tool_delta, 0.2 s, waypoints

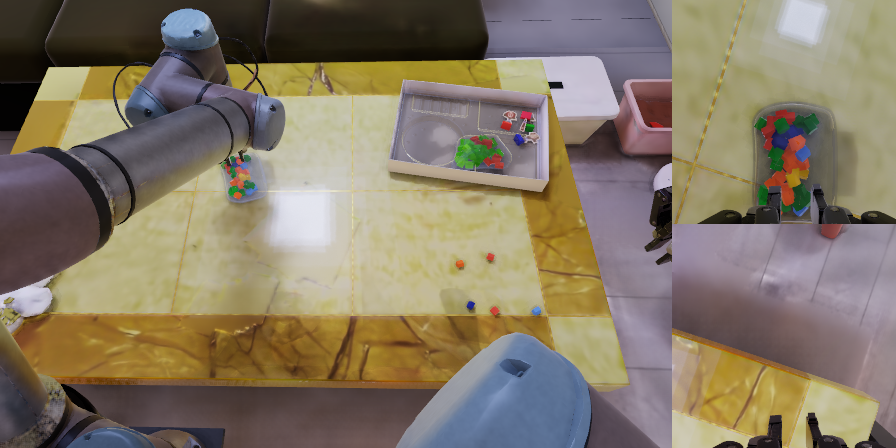R 462 654 306, 0 100 0, 29 0 -96, 19. L -239 766 589, 0 100 -1, 96 0 27, 23. Camera 857, -4 87 49, 100 4 0

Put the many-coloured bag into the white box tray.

R500501500500499500501 L498498535500501500501
